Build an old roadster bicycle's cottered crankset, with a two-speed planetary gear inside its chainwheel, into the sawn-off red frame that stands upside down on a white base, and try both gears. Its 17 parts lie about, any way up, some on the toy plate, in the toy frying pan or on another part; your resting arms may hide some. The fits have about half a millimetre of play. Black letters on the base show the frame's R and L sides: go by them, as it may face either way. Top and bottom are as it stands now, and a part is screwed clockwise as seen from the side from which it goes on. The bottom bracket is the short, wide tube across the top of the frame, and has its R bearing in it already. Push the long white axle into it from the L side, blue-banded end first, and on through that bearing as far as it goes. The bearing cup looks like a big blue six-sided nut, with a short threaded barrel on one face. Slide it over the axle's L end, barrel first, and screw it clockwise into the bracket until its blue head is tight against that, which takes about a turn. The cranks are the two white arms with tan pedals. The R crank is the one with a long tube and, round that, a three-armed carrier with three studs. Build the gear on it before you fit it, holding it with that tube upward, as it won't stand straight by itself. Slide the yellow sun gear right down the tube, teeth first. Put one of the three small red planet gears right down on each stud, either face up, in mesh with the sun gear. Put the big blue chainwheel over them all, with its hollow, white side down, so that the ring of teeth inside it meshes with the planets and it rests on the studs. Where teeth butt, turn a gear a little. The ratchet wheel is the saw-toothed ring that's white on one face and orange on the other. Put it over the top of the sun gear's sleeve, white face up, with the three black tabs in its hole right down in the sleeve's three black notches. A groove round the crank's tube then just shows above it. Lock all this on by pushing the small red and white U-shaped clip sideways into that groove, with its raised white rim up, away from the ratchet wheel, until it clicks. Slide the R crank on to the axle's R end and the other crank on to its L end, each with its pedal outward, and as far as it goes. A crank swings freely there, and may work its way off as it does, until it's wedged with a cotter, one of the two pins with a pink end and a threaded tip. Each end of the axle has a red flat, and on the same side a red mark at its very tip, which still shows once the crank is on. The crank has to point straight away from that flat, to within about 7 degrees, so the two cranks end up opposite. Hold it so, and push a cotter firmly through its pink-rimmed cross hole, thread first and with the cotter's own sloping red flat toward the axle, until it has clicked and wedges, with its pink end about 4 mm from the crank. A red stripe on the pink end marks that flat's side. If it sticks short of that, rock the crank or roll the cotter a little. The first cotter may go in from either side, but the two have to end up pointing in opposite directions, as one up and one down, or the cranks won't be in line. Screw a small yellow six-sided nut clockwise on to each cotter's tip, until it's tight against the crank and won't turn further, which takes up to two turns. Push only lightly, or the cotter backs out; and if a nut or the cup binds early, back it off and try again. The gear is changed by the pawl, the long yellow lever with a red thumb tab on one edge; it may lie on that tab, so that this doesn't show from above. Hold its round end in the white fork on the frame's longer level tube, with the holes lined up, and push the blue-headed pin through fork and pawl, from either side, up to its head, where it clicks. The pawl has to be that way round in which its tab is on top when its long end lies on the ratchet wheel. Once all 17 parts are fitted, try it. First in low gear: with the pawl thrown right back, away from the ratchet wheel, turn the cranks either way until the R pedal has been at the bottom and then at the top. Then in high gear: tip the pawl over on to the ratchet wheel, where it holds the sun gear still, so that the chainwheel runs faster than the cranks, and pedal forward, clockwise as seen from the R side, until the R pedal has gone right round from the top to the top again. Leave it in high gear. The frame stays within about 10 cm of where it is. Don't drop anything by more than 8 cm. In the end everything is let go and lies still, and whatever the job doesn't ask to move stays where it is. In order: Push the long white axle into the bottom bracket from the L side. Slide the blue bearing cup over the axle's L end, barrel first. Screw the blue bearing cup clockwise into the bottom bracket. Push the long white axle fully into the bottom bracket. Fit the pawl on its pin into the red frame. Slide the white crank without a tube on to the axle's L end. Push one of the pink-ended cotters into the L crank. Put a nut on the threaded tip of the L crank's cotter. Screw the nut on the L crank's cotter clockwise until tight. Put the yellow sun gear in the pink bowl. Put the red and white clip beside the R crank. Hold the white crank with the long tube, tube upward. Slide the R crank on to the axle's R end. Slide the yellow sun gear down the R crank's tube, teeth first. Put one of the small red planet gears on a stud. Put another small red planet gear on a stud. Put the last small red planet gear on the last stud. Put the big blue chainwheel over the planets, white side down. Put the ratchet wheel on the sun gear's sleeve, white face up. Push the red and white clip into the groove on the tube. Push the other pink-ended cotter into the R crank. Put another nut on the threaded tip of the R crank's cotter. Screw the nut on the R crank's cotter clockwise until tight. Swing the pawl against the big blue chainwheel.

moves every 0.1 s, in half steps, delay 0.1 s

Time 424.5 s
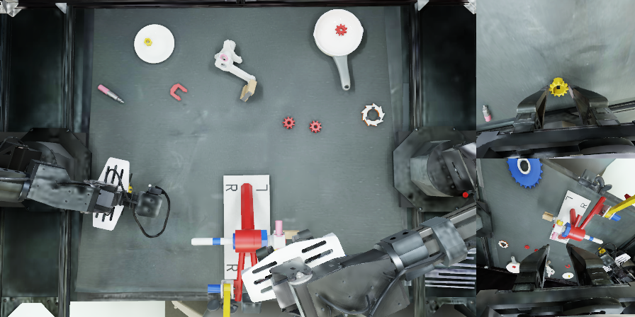C587 R518651219502600503407503463035 L428705242496600501478500402040

L500500500500500500495
L500500500500500500495
L500500500500500500506
hold
